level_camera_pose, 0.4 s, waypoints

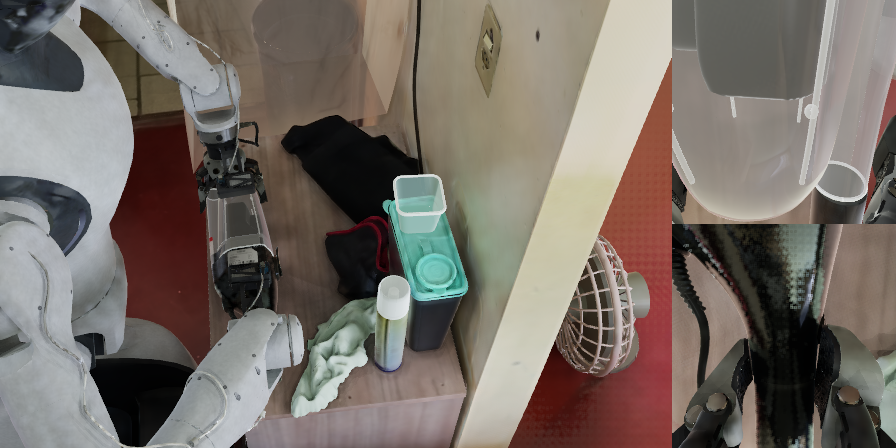R -119 1208 705, -9 83 56, 99 0 16, 38. L -197 1212 992, 12 92 -37, -98 5 -20, 110. Camera 1257, 0 79 62, 100 0 0
R470802426491583556599500516038 L451803498512592463402505480110

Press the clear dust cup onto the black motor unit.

R471802425492583555599500515000 L450803499512592463402505481073
